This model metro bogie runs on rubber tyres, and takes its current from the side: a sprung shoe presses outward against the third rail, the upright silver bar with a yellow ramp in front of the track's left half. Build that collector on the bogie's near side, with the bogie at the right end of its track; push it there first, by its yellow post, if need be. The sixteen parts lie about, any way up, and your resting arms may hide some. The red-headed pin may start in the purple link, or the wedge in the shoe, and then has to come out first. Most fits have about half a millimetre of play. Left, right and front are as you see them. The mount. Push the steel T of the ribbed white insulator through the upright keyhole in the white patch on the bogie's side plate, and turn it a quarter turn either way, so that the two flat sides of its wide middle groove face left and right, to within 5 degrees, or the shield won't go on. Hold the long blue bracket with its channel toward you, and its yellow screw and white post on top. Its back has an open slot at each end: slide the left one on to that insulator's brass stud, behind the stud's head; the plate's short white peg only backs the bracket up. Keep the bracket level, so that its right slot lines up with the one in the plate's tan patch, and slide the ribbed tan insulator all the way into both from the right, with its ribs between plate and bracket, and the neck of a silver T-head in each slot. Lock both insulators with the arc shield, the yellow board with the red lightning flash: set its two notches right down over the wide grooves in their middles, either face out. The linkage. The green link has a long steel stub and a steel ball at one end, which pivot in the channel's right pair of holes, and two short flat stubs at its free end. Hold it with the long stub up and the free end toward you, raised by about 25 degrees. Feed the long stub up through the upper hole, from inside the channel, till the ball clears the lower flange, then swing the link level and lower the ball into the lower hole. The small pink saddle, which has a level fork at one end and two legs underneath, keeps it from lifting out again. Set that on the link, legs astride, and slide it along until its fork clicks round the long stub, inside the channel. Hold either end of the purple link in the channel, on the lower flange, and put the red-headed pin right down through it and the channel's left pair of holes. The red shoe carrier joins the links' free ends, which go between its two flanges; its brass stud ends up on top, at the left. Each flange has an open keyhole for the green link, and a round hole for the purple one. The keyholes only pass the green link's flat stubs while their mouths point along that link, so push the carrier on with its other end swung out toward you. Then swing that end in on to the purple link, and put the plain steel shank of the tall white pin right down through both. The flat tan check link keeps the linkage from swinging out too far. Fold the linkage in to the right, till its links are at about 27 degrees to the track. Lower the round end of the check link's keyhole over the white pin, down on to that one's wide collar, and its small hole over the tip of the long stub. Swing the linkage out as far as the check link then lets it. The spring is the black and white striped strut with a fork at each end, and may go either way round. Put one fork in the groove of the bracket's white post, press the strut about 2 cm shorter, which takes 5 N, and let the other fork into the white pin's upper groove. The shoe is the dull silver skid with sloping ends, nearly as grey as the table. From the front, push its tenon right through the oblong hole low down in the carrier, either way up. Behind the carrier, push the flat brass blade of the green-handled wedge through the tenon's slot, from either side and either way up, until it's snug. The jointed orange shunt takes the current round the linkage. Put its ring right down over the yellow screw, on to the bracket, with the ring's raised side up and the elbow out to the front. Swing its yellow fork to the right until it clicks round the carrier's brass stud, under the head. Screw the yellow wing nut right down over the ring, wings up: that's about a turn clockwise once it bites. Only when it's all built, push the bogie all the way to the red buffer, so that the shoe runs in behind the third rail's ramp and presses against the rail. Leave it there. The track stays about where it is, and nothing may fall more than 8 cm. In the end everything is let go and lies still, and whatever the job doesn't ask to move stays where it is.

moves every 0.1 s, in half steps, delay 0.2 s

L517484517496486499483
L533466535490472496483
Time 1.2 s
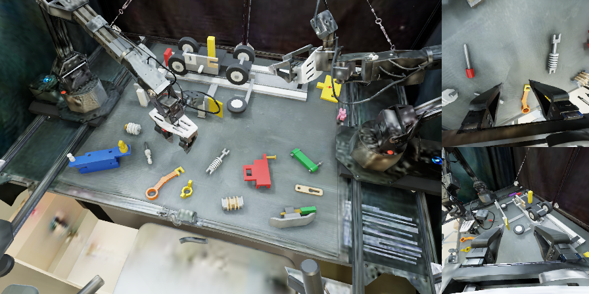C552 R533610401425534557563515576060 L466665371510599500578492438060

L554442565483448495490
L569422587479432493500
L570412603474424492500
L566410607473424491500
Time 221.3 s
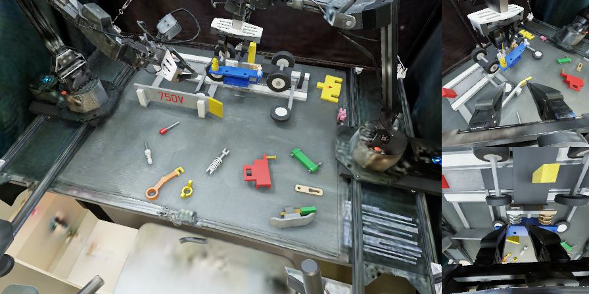C552 R505637440492600504597509477038 L477627414571556542552497415046

R502496507 L490522496506502506500
R502494507 L489522497506502506500
R502496504 L487522496506502506500
R502494507 L490522496506502506500
R502494507 L490520496506502506500
R503494506 L489522495506502506500
R503496506 L487522496506502506500
R503496506 L489522495506504506500
R502496504 L489522495507504507500
R502496504 L489522495507502507500
R502496504 L487522496506502506500
R503496506 L489522495506502506500
R502494504 L489524495507504507500
R502496504 L489524495506504506500
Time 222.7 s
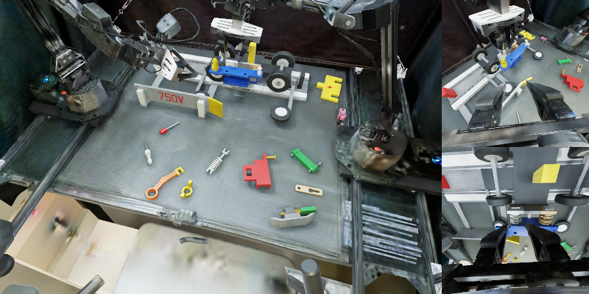C552 R505637440492600505597509476038 L477627415571556542553496415046

R502496504 L489522495504504507500
R503510506 L489522497506502508500
R502524504 L487522496507502507500
R503524503 L490522493506502506500
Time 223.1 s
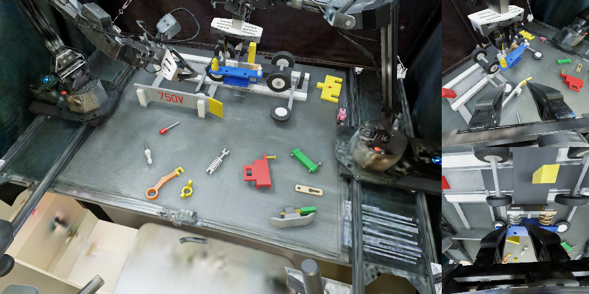C552 R505637440491599505597510476038 L476627414571557541552496415046

R507526504 L490522496506502506500
R506530503 L490520493506504506500
R507532504 L490520493506504506500
R509528503 L490522493506502506500
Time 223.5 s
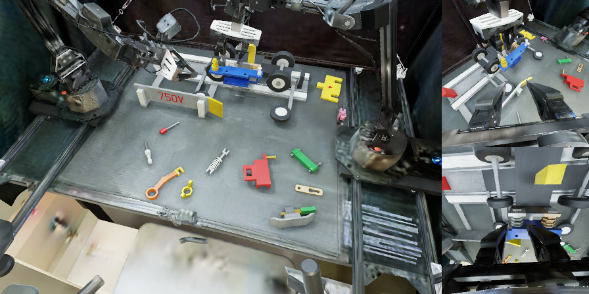C552 R504641441490599506596511476038 L476627415571556542553497415046

R509524503 L490520496506502506500
R507524501 L489520495506502506500
R509526503 L489522495507502507500
R508520500 L490522493506504506500
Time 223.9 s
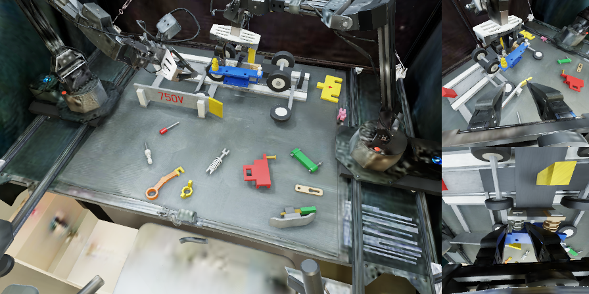C552 R504644441490599506596511476038 L476627415571556542553496415046

R507514498 L490522493506504506500
R504514498 L490522493506504506500
R504514501 L489524495507502507500
R506514500 L489522495506502506500
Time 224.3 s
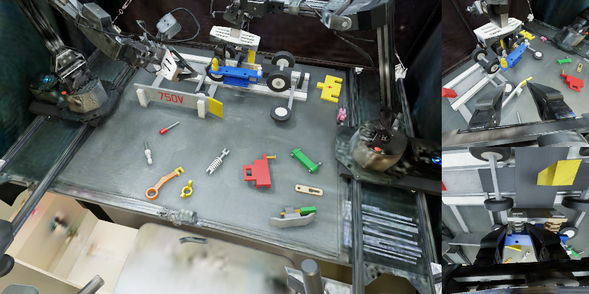C552 R504645441490599506596511476038 L477627415571556542552496415046

R506514500 L489522495506502506500
R506516500 L490522493506504506500
R504514501 L490522493506504506500
R504512501 L490522493506502506500
R506514500 L489524495507502507500
R506514500 L489522495507502507500
R506514503 L488522492506504506500
R506514500 L490522493506504506500
R504514501 L490524493506504508500
R504514501 L488524492506504508500
R506512500 L490522493506502506500
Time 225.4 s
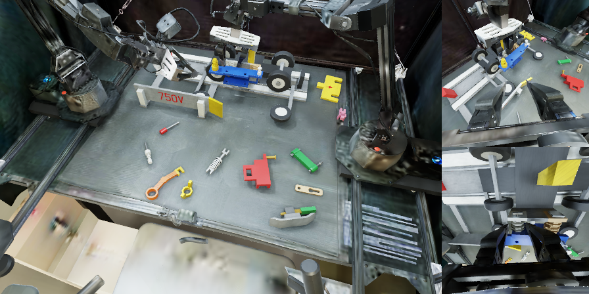C552 R504645441490599506596511476038 L477627415571556542552497415046

R506514500 L490522493506502506500
R506514500 L489522495506502506500
R504512501 L490522493506504506500
R506514503 L489524495506502506500
R506514500 L490522493506502506500
R506514503 L489522495507504507500
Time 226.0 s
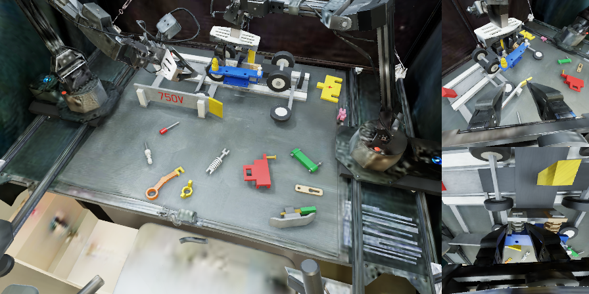C552 R504645441490599506596511476038 L477627415571556542553496415046

R507518498 L489522495507504507500
R511524494500500494500 L490522493507504507500
R511524494 L489522495507502507500
R510518496 L490522493506504506500
R508510497 L490524493506504506500
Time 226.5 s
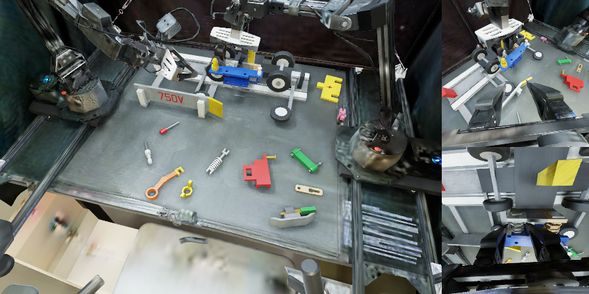C552 R504646441491599506597510476038 L476627415571556542553496415046

R503502500 L489524495506502506500
R500498503500502500500 L487524493506502508500
R497494503 L489524495506502508500
R499492504 L489524495507504507500
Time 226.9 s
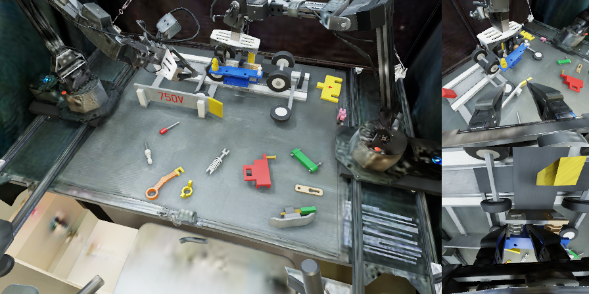C552 R504647441492600506597509476038 L476627415571556542553496415046

R497492503 L490520493506504506500
R497492503 L490520493506504506500
R500492503 L489522495507502507500
R497492503 L490522493507504507500
R497494503 L490522493506504506500
R497492503 L490522493506504506500
R497492503 L490524493507504507500
R497492503 L489522495507502507500
R499496501 L489524495507502507500
R499496501 L489522495506502506500
R499494501 L490522493504502507500
R499496501 L490524493506504506500
R499494501 L490524493506504506500
R499496501 L489522495506504506500
R499496501 L487524493506504508500
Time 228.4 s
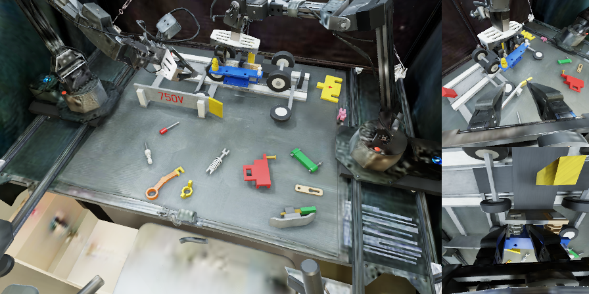C552 R504647441492600506597509476038 L477627415572556542553496415046

L489522495507502507500
R500496500 L489522495507502507500
L489522495506502506500
R500496503 L490522493506502506500
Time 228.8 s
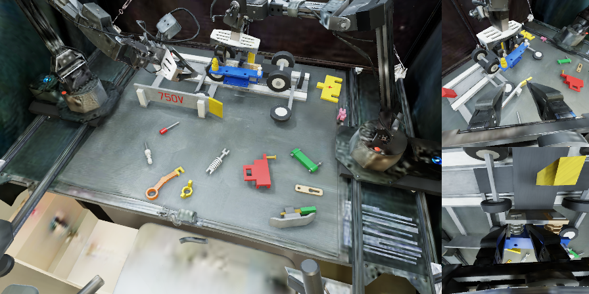C552 R504647441492599506597509476038 L476627415571556542553497415046

R500496503 L490522493506504506500
R500496500500500500481 L490522493506504506500
R500498500500500500481 L490524493507504507500
R501498501500500500487 L489524495507502507500
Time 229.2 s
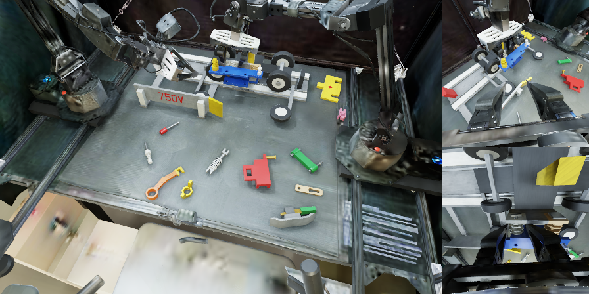C552 R504647441492599506597510476033 L477627415571556542552496415046

R500498500500500500488 L489522495506502506500
R501498501500500500488 L490522493506502506500
L488524492506504508500
L488522492507504507500
L490522493506504506500
L490522493506504506500
L490522493506504506500
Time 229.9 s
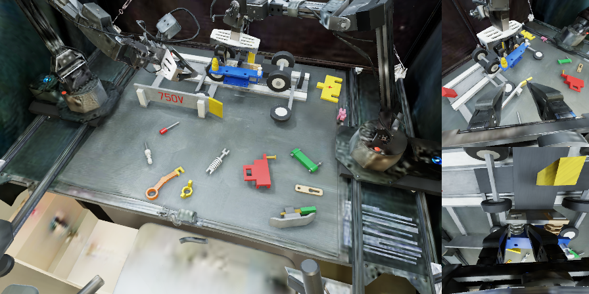C552 R504647441492599506597510476033 L476627415571556542553497415046

L489522495507502507500
L489522495507502507500
L490524493506502506500
L490522490506504506500
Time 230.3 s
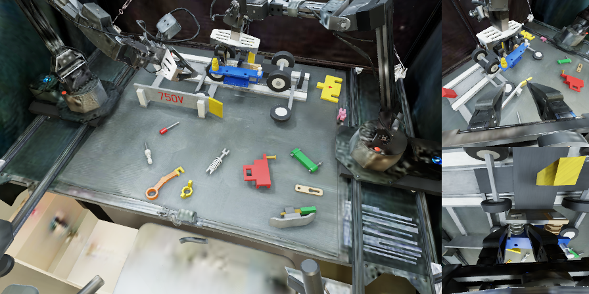C552 R504647441492599506597509476033 L476627415571556542553497415046

L490524493506504506500
L490524493506504508500
L489524495506504508500
L489522495506502506500
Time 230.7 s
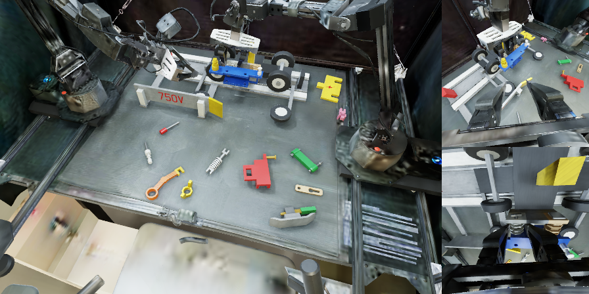C552 R504647441492599506597509476033 L477627415571556542552496415046

L489522495506502506500
L489522495506502506500
R502496507497502494490 L490522493506502506500
R507496513494502489490 L490522493506502506500
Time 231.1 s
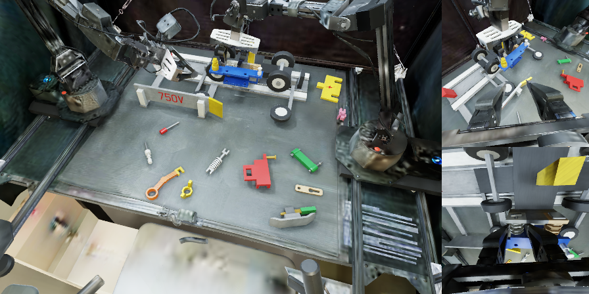C552 R504647441492599506597509476033 L477627415571556542552496415046

R507494515493502487490 L490522493507504507500
R509494520496504490490 L490522493507504507500
R508494518497504494490 L490522493506502506500
R509494517 L490522493507504507500
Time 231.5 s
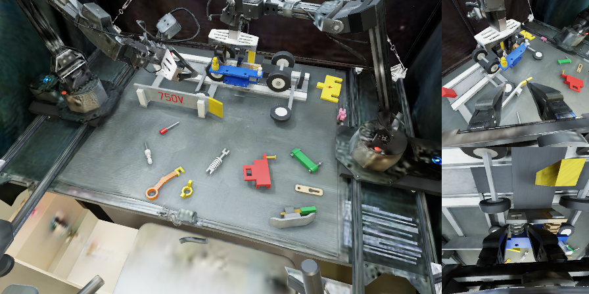C552 R504647441498600501597502475033 L476627415571556542553496415046

R507498513501502499490 L489522495506502506500
R504500507 L490522493506502506500
R502502504501500499490 L490522493507504507500
R503502506 L490524493507504507500
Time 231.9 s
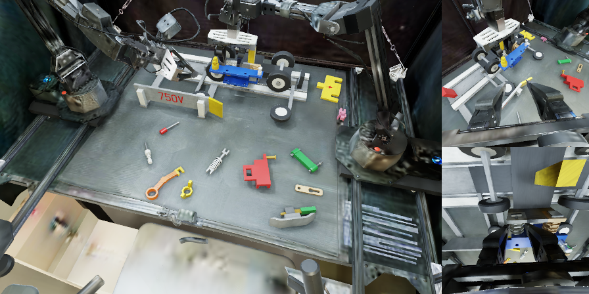C552 R504647441499600500597501475033 L477627415571556542553496415046

R504502507 L490524493506504506500
R504502507 L490524493506504506500
R504502507 L487524493506502508500
R503502506 L489522495506502508500
R503502506 L490522493506502506500
R504502507 L490522493506504506500
R504502507 L490522493506504506500
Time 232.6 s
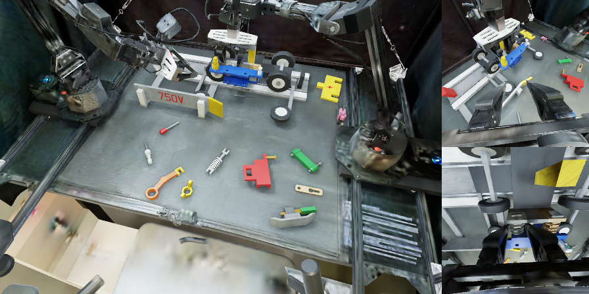C552 R504647441499600500597501475033 L476627415571556542553496415046

R503502506 L490522493507504507500
R504502507 L490522493507502507500
R503502506 L490522493506502506500
R503502506 L490524493507504507500
R503502506 L490522493506504506500
R502500504497500492490 L490522493506504506500
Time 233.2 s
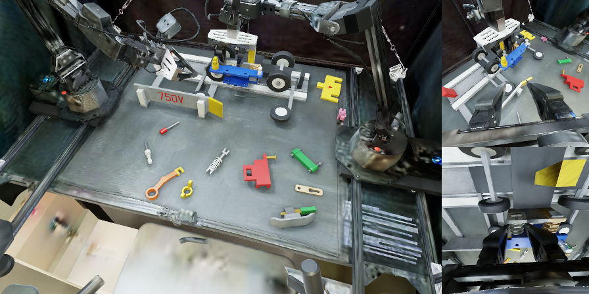C552 R504647441500600500597500475033 L476627415571556542553496415046

R499498504493502485490 L490522493507504507500
R500498503495502487490 L490524493507504507500
R500500503498502493490 L490522493506502506500
R502500504 L490522493506502506500
R503504506 L488524492506504506500
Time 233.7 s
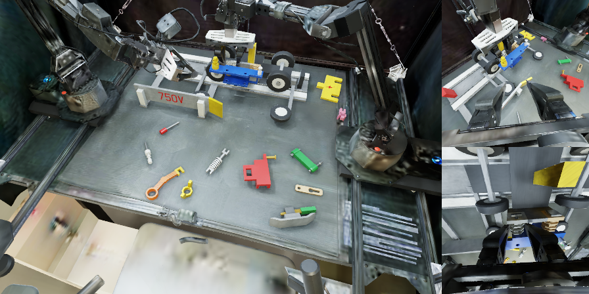C552 R504647441506600497597494476033 L477627415571556542553496415046

R503504506 L490522493507504507500
R502504504 L489524495506504508500
R503502506 L487524493506502508500
R503502506 L490522493506502506500
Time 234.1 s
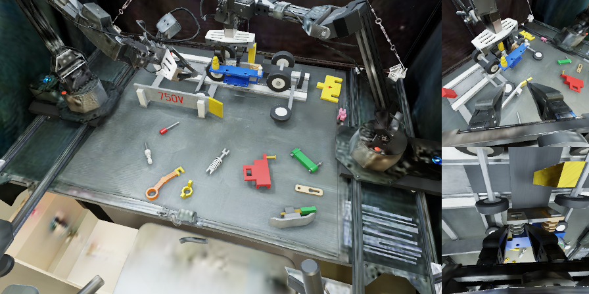C552 R504647441506600497597493476033 L476627415571556542552497415046

R503502506 L490522493506504506500
R503504506 L490522493506504506500
R503504506 L490522493506502506500
R503502506 L489522495506502506500
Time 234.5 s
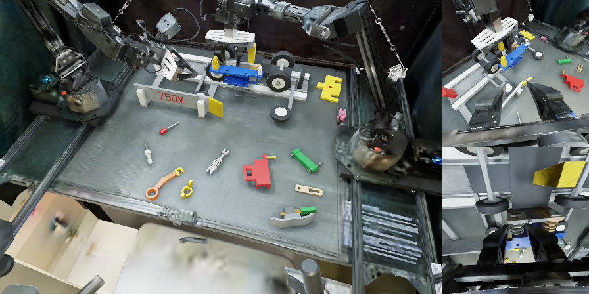C552 R504647441506600497597493476033 L476627415571556542552497415046

R503504506 L489520495506502506500
R503504506 L490522493507504507500
R502502504 L490522493506504506500
R502502504 L490522493506504506500
R503502506 L489522495507502507500
R502502504 L489522495506502506500
R503502506 L489524495506502506500
R504504504 L490522493507504507500
R503502506 L488524492507504507500
R501500501 L488524492506504506500
R499498501 L488524492506504506500
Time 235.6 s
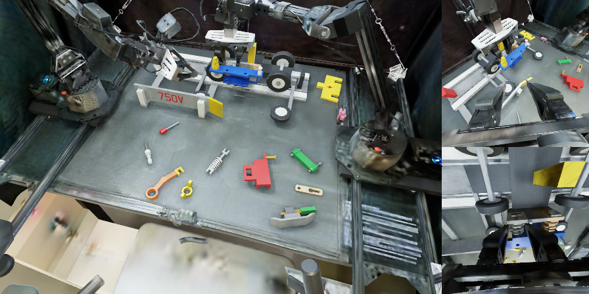C552 R504647441506600497597493476033 L477627415572556542553496415046

R500498503500500500526 L490522493506504508500
R500500503500500500526 L487524496506502508500
R501502501500500500519 L489524495506502506500
L490522493506502506500
L490522493507502507500
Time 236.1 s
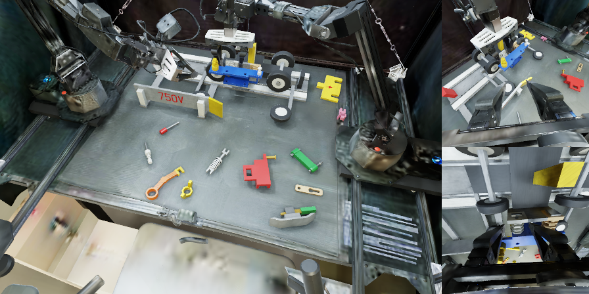C552 R504646441506600497597494475058 L476627415571556542552497415046

L490522493507504507500
L490522493506504506500
R501490501 L490522493506504506500
R499478501 L490522493506504506500
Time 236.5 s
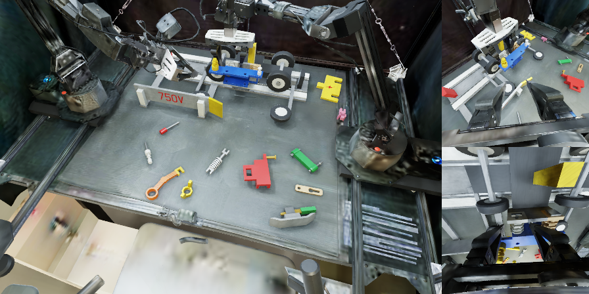C552 R504646441506600497597494475058 L476627415571556542553497415046

R499464501 L490522493506504506500
R497458503 L489524495507502507500
R497460503 L489524495507502507500
R499466501 L487524493506502508500
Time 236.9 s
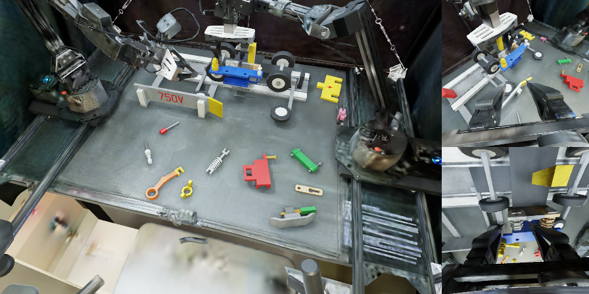C552 R504641441506600497597494475058 L477627415572556542552496415046

R500484503 L488524492506504508500
R501500501 L490522493506504506500
R500510500 L491522495506502506500
R501508501 L490520493506502506500
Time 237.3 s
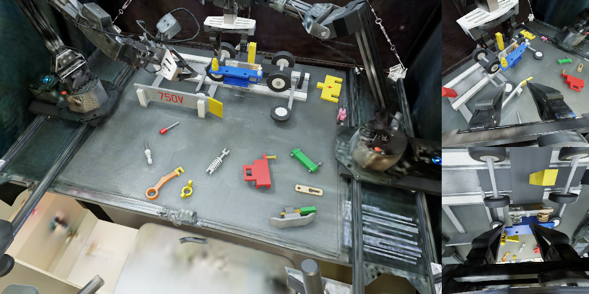C552 R503636441505600498597494475058 L476627415571556542553497415046

R501508499 L490522493506502506500
R500508500 L490524493506504506500
R500510500 L490522493506504506500
R500508500 L490522493506504506500
R500508500 L489524495506502506500
R500508500 L489524495507502507500
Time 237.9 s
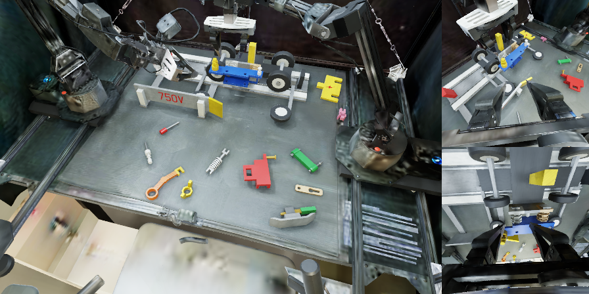C552 R503636441505600498597494475058 L477627415572556542552497415046

R500506500 L489522495507502507500
R501506501 L487524493506502508500
R500506500 L488526492506504508500
R500506500 L491522492506504506500
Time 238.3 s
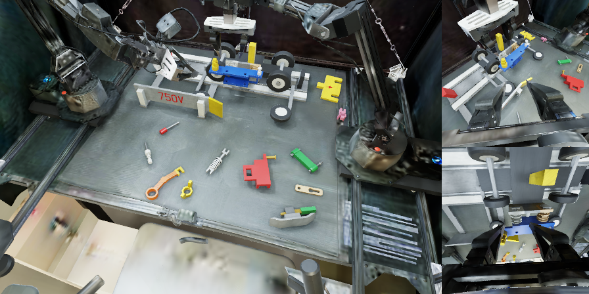C552 R504636441505600497597494475058 L476627415571556542553496415046

R501506501 L491522492506504506500
R500506500 L490522493506504506500
R500506500 L490522493506504506500
R500506500 L490522493506502506500
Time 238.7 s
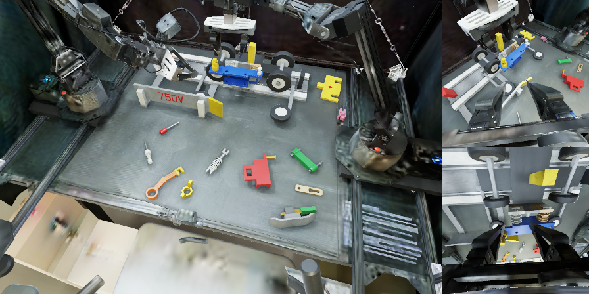C552 R504636441505600497597494475058 L477627415571556542552496415046

R500506500 L489522495506502506500
R500506500 L489524495507502507500
R524494515499492499479 L490522493507504507500
R549480530499482501479 L488524492507504507500
R588466550497466503489 L490524493506504506500
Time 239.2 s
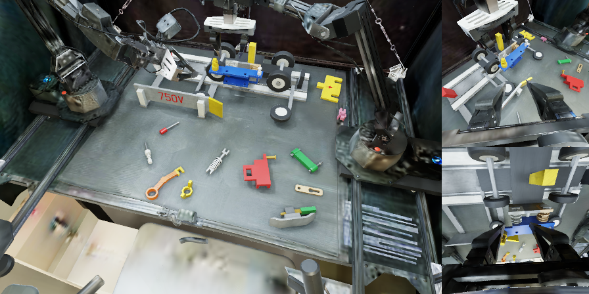C552 R504636442506600497597494478050 L476627415571556542553496415046

R612448559497454506500 L490522493506502506500
R627446555497448506500 L489522495507502507500
R628452542499444507500 L488522492506504508500
R627470532499444507500 L490524493504504507500
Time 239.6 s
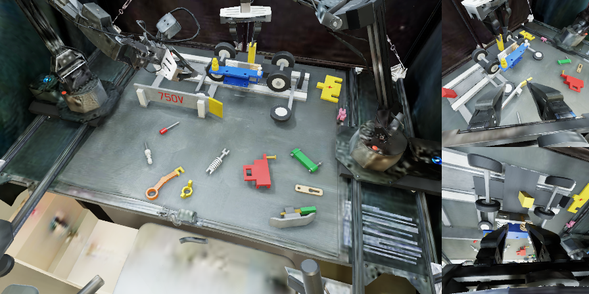C552 R521629452505600497600496506038 L477627415571556542553497415046

R622484528499444507500 L490522493506504506500
R621506521499444504500 L490520493506502506500
R621524515499446504500 L489522495506502506500
R616546506499448504500 L490522493506502506500
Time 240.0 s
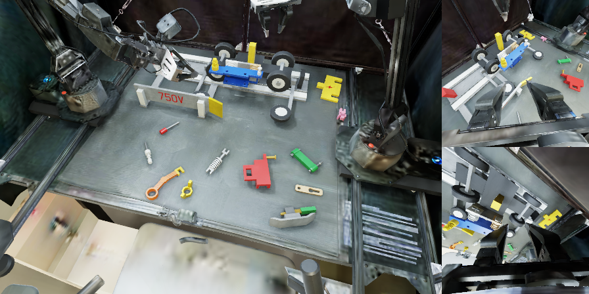C552 R544625458502600498591499542038 L476627415571556542552497415046

R613562497500450506500 L490522493506502506500
R609582490500452506500 L489522495507502507500
R607594486499452504500 L489522495507504507500
R605598471500454503500 L490522493506504506500
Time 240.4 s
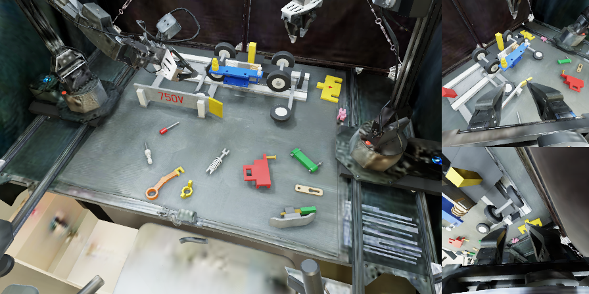C552 R564635459500600499571501571038 L476627415571556542553496415046

R604598455500454503500 L490522493506504506500
R592594444500458503500 L490522493507504507500
R583594439499462501500 L490524493507504507500
R550592451496478502500 L490522493506502506500
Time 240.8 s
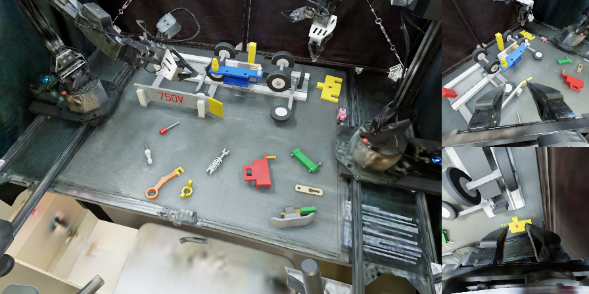C552 R584652453499600501543500590038 L476627415571556542553496415046

R525588465493490502500 L488524492506504506500
R500554483496496502500 L488524492507504507500
R491520495499498501500 L488522492506504508500
R491508495 L490522493504502507500
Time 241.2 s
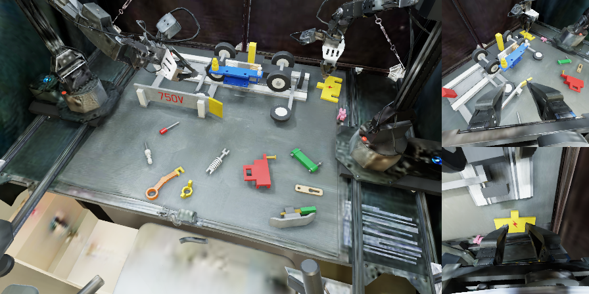C552 R589662450498600501536499593038 L477627415572556542553496415046

R493510490 L490522493506502506500
R494508492 L491522495506502506500
R491508492 L490522493506504506500
R491508492 L490522493506504506500
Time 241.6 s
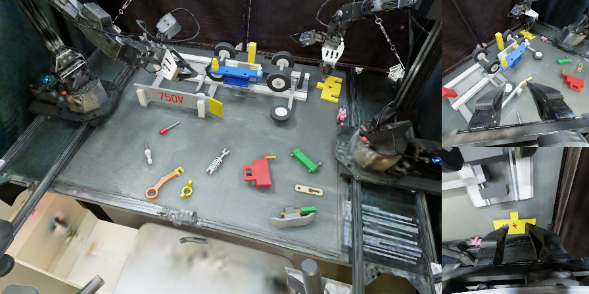C552 R589662450498600502536499593038 L476627415571556542552497415046

R493508493 L490522493506504506500
R491508492 L490522496506502506500
R494510492 L489522495506502506500
R493508493 L489522495506502506500
R493510490 L489524495507502507500
R493510490 L490522493507502507500
R493508493 L490522493507504507500
R493508493 L490522493506504506500
R494508492 L490524493506504506500
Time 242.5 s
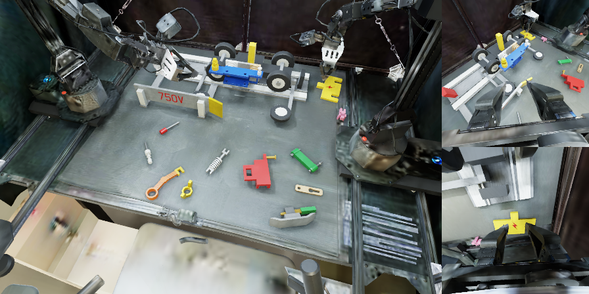C552 R589662450498600502536499593038 L476627415571556542553497415046

R494508492 L490524493506504506500
R491510492 L488522492504502507500
R493508493 L489522495506502508500
R493508490 L489524495506502506500
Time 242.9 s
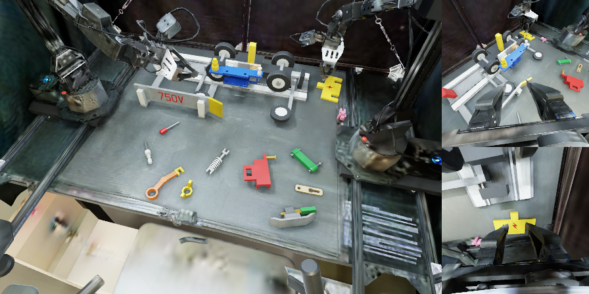C552 R589662450498600502536499593038 L477627415572556542552496415046

R493508493 L490522493506504506500
R491508492 L490520493506504506500
R493508493 L490522493507504507500
R494508492 L489522495507502507500
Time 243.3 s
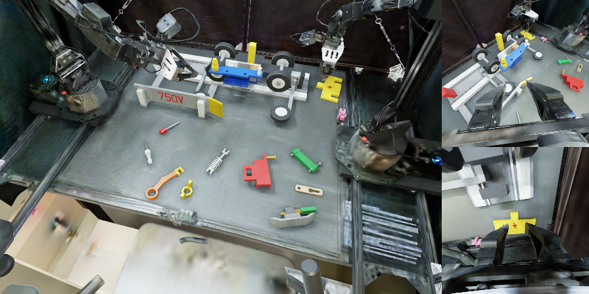C552 R589662450498600502536499593038 L476627415571556542553496415046

R494518483494498500500 L490522493507504507500
R492524479492496500500 L490522493507504507500
R492528473489496500500 L490524493506504506500
R494528475490498499500 L490522493506504506500
R494524478490498499500 L489524495507504507500
R494520480492498500500 L489522495506502506500
